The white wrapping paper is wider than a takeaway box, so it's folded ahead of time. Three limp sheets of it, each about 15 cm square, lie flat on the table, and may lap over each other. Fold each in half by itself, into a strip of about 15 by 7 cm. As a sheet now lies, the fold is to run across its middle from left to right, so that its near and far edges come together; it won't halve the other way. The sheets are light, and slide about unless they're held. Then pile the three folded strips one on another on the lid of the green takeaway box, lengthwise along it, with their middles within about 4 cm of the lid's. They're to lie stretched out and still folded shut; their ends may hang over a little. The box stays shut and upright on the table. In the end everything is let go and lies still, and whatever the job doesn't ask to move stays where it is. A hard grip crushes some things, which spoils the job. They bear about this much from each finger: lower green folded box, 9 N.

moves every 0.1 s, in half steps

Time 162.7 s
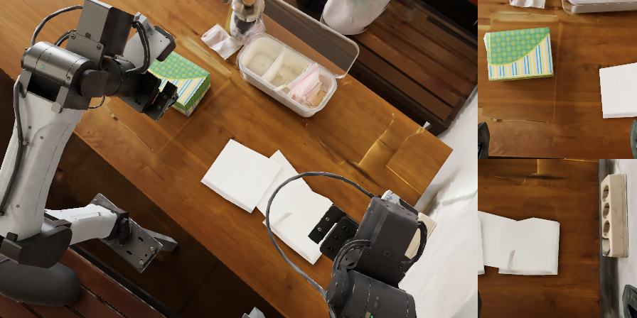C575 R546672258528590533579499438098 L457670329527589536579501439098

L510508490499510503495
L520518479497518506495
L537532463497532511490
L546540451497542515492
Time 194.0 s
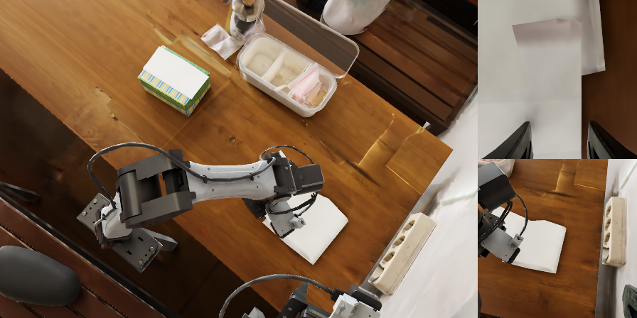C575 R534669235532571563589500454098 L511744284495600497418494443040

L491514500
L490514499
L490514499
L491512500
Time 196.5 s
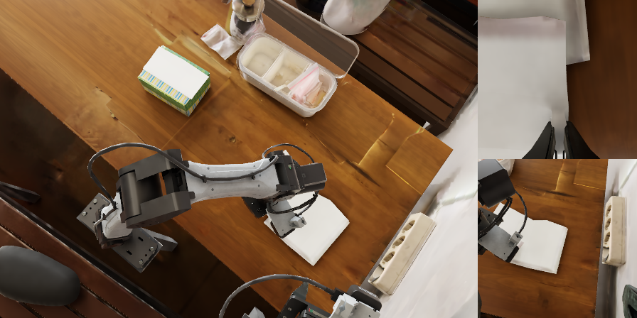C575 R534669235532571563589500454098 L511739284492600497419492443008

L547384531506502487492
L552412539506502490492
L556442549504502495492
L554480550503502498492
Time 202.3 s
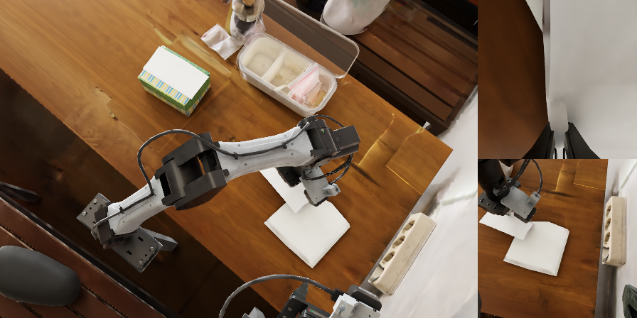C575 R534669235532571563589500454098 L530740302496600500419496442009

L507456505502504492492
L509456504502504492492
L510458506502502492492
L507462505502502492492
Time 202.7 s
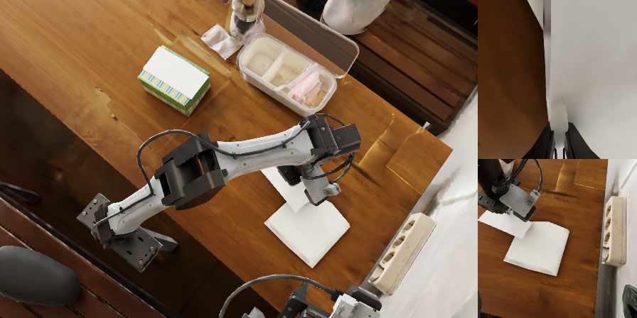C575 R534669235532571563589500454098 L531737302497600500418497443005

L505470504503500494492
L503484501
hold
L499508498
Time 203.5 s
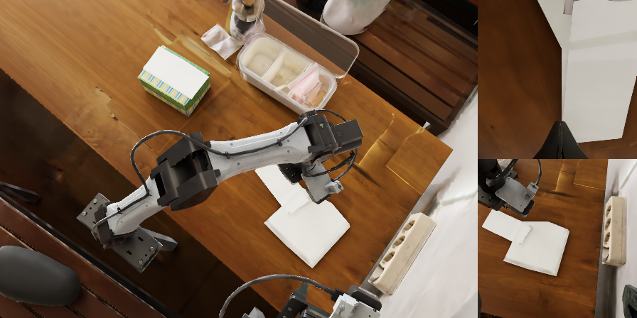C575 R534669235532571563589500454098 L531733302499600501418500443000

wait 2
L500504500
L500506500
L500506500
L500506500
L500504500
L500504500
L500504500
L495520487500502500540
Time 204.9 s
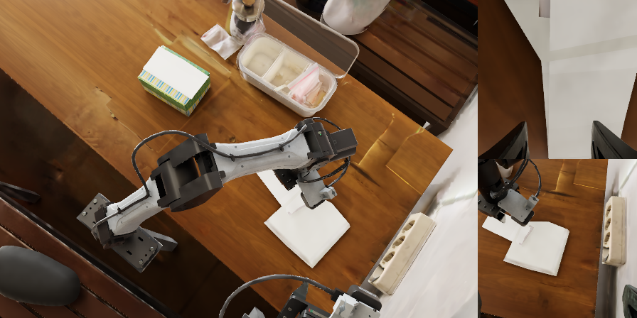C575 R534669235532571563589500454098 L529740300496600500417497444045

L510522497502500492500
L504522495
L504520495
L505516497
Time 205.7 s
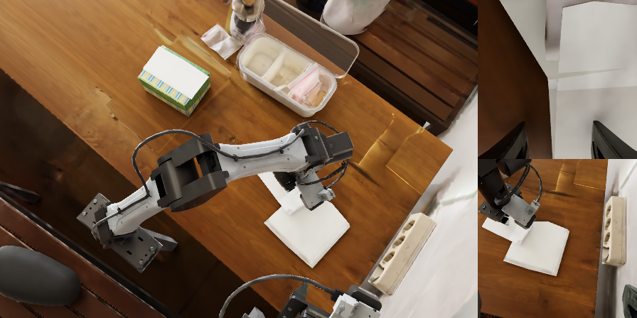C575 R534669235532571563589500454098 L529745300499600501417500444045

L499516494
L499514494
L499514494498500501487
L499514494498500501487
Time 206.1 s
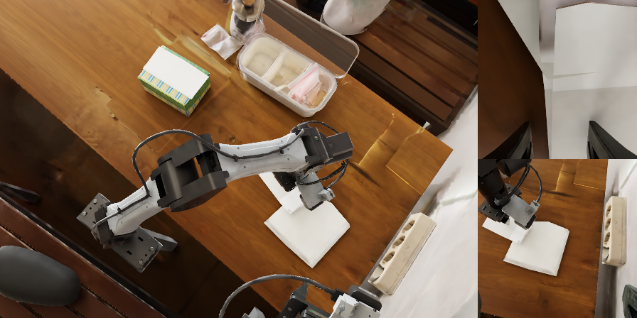C575 R534669235532571563589500454098 L529745300499600501417499444036

L500514496500500500493
L501514495
L500514496
L500514496
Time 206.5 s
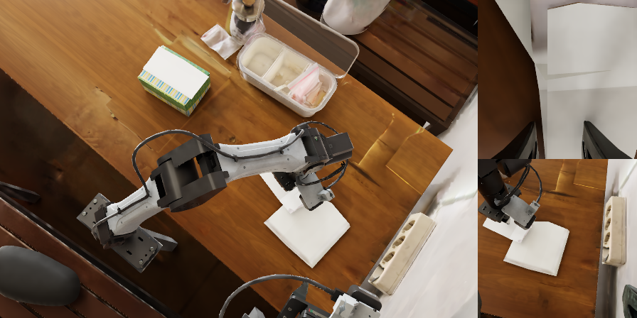C575 R534669235532571563589500454098 L529745300499600501417500444033

L500514496498500501484
L500514496498500501484
L501514497499500498491
L497516495
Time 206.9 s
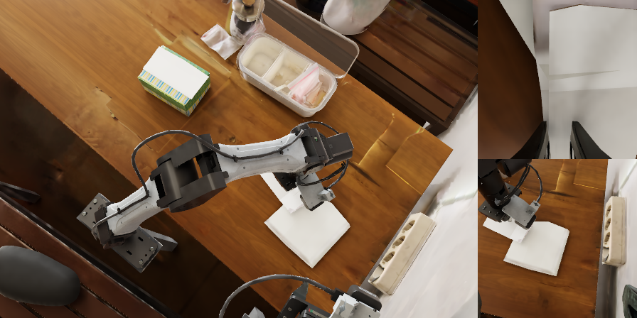C575 R534669235532571563589500454098 L530745300500600502417501444017

L497514495
L497514495
L497514495497500502482
L497514495497500502482
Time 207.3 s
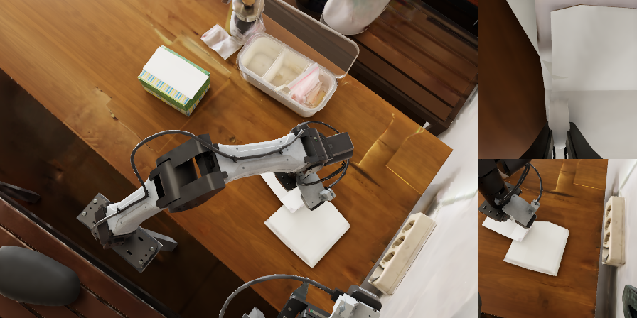C575 R534669235532571563589500454098 L530745301501600502417502444011

L493516492496500505490
L492518493496500505490
L492518493496500505490
L492520493496500505490
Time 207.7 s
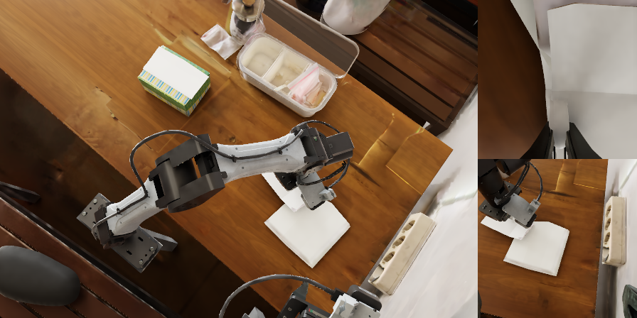C575 R534669235532571563589500454098 L531744301502600503417503444010

L491520492497500506490
L488526491495500507492
L486528492495500507492
L488526491495500507492
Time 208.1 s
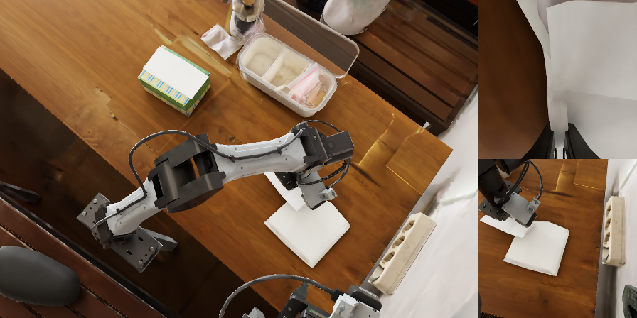C575 R534669235532571563589500454098 L531743301503600503417504444009

L488526491496500509492
L486526492496500509492
L486526492495500507492
L486502492495500507492
L486478492496500509492
L481444495495496507492
L476410502497490506492
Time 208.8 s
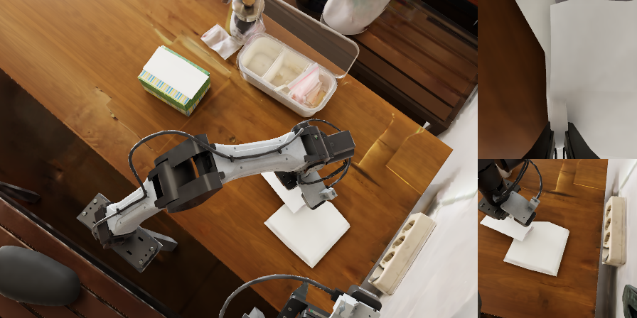C575 R534669235532571563589500454098 L530742301501600502417502444009

L480420502498492504492
L482436501498494501492
L485452497
L490460499
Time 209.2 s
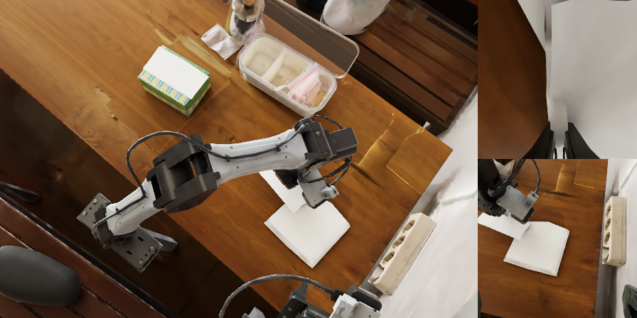C575 R534669235532571563589500454098 L529737300498600502419500442009

L493462499
L494462501
L497464502
L501474502
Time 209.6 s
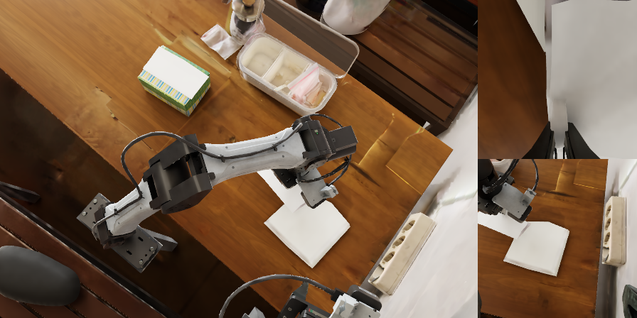C575 R534669235532571563589500454098 L528733300499600502419500442009

L502488503
hold
L500504500
L502504499
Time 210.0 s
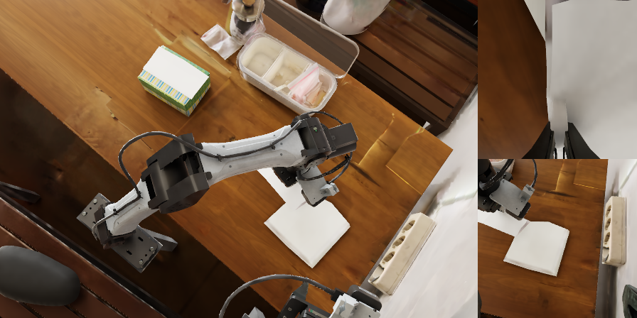C575 R534669235532571563589500454098 L528731301500600502419501441009

L502504499
L502504499
L502504499
L502504499
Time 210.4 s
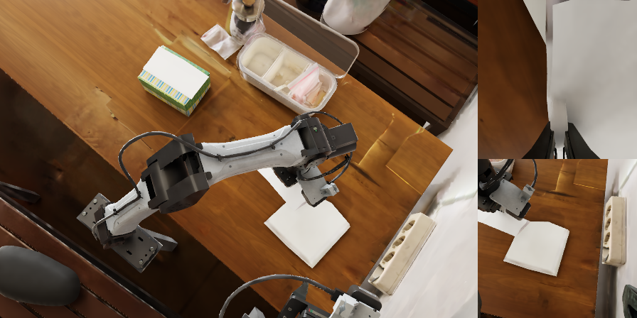C575 R534669235532571563589500454098 L528731300500600501419501441009

L502504499
L502504499
L502504499
L502504499
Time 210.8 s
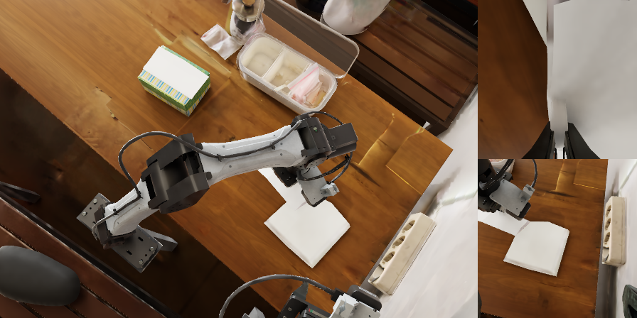C575 R534669235532571563589500454098 L528731300500600501419501441009

L502504499
L502504499
L502504499
L501504502
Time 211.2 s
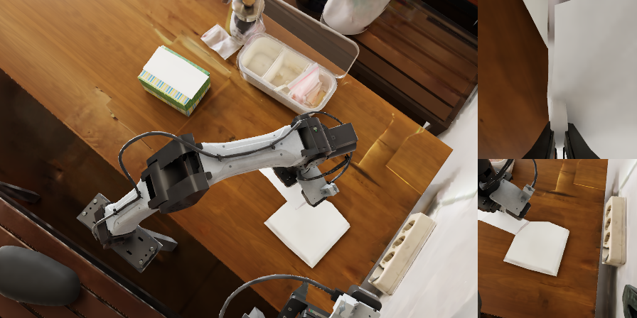C575 R534669235532571563589500454098 L528731300500600501419501441009

L501504502
hold
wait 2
L489480509501498502492
L478456517503494501492
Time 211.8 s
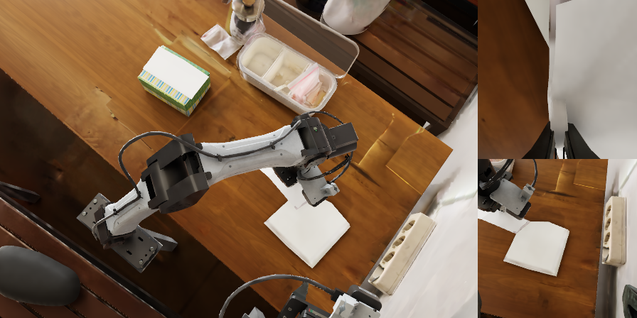C575 R534669235532571563589500454098 L528731301500600502419501441009

L454426536503490501492
L428400552504488500492
L419394560505488497492
L417400556507492496492
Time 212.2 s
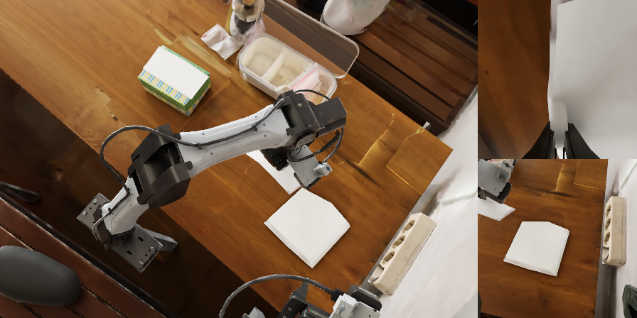C575 R534669235532571563589500454098 L522722308501600502424502435009

L419422548504496500492
L436458525
L432472527502500508492
L427472533501500506492
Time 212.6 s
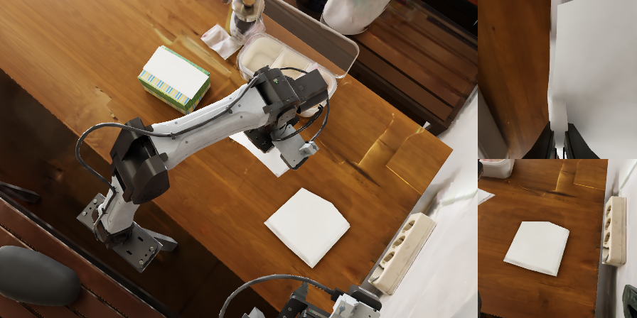C575 R534669235532571563589500454098 L514713316504600504428505431009

L416462543505498504492
L434462533
L433464531505500501492
L428472534504500502492
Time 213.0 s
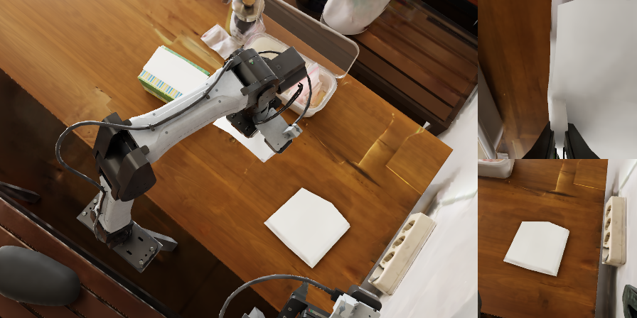C575 R534669235532571563589500454098 L504709323504600505430506428009

L418474542503498505492
L431476532
L433476531504500502492
L428478532504502502492
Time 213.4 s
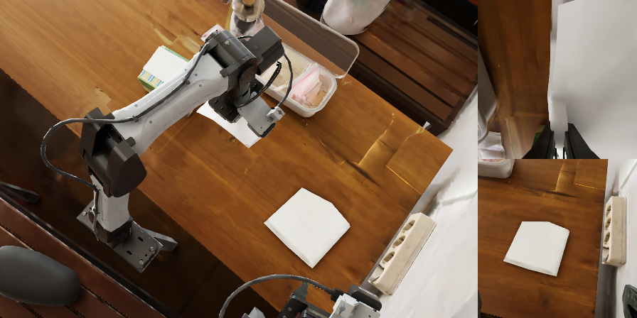C575 R534669235532571563589500454098 L496707331504600505434507425009

L419478539504500502492
L434480530
L436484529504502502492
L433486529502502503492
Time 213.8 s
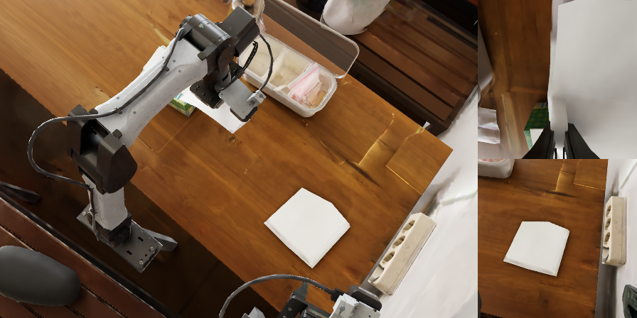C575 R534669235532571563589500454098 L486705339504600507436508423009

L422484537503500501492
L435484528
L437484527503500501492
L439486526503502501492
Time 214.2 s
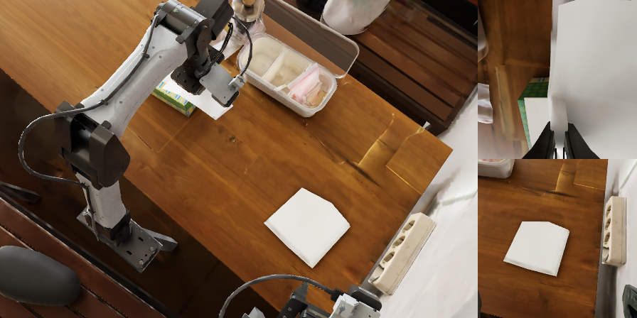C575 R534669235532571563589500454098 L476704346504600508440509421009

L430488535503502501492
L444488527
L445488529503502498492
L451488530503502498492
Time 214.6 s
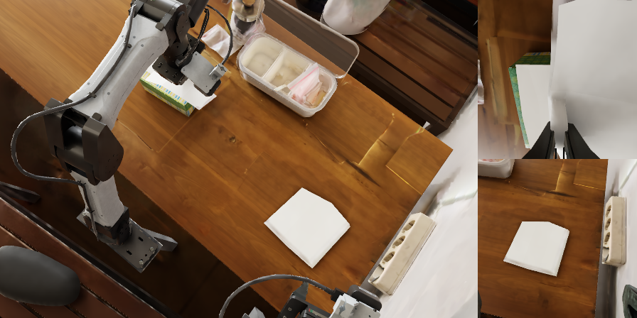C575 R534669235532571563589500454098 L466704352503600508442509419009

L453488534
L454490536503500498492
L467498523
L476506514
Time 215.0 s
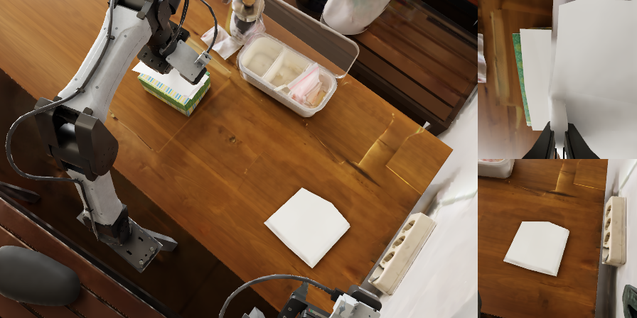C575 R534669235532571563589500454098 L459702358504599511444512418009

L481506511497504499492
L481504511
L481502511
L483502510
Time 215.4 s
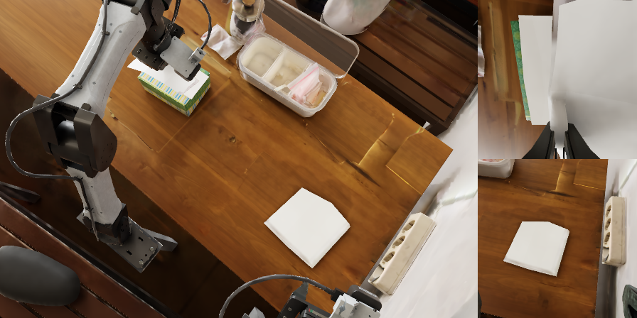C575 R534669235532571563589500454098 L457702360504599511444512418009

L486504508498502501492
L485504506
L485504506
L489504504
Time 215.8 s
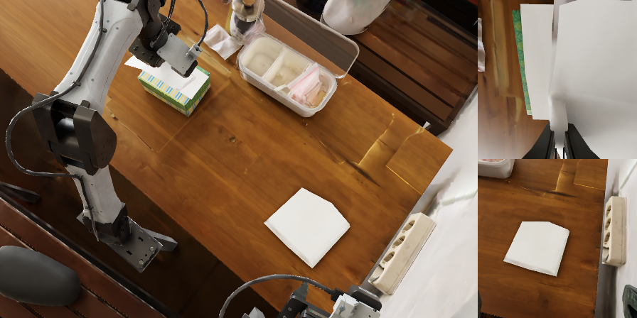C575 R534669235532571563589500454098 L455703362505599512445513418009

L493504499
L495504496
L497502495
L497502495
L497502495
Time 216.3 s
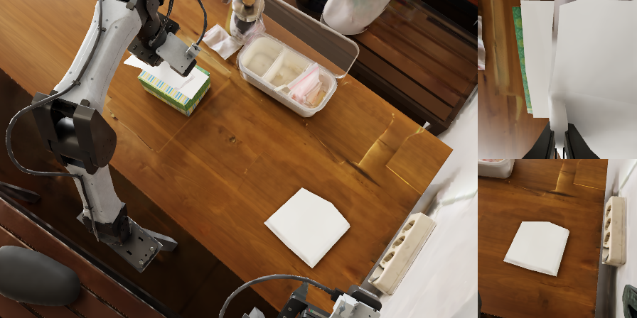C575 R534669235532571563589500454098 L455703362504599512444512418009

L497504495
L497504495
L498502497
hold
